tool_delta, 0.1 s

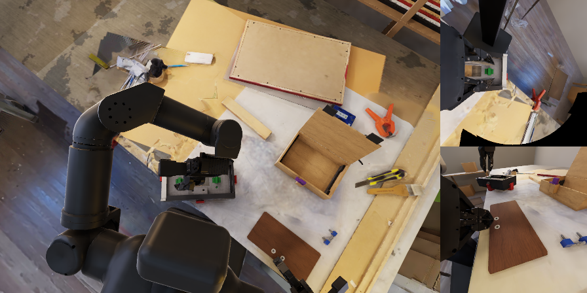R 218 933 -154, -39 70 60, 39 71 -58, 0. L -142 845 133, -51 86 -1, -5 -2 100, 40. Camera 957, 1 96 29, 100 -1 0

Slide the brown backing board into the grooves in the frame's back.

R494504499499499500500 L500500500500500500501
